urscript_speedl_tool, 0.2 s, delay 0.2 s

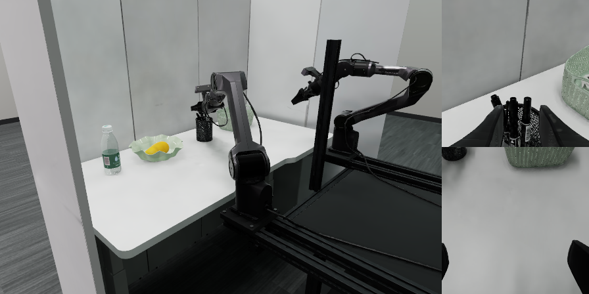R 337 272 1262, -60 65 47, 61 -1 79, 98. L -73 330 1333, -21 35 91, 97 -6 25, 27. Camera 490, 0 36 93, 100 0 0

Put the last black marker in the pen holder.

speedl(in_tool([0.000, 0.000, 0.000, 0.00, 0.00, 0.00]), a=5) # right
rq_move(1) # right
speedl(in_tool([0.097, -0.104, -0.232, 0.18, -0.11, -0.03]), a=5) # left
rq_move(92) # left
